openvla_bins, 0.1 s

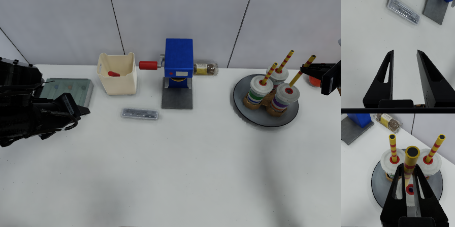R 349 -118 558, -54 -35 76, 78 -55 30, 10. L -208 2 503, 30 -6 95, 82 -48 -30, 29. Camera 656, 0 -50 -86

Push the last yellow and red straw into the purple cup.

129 131 134 128 127 128 0 117 129 128 137 121 135 78
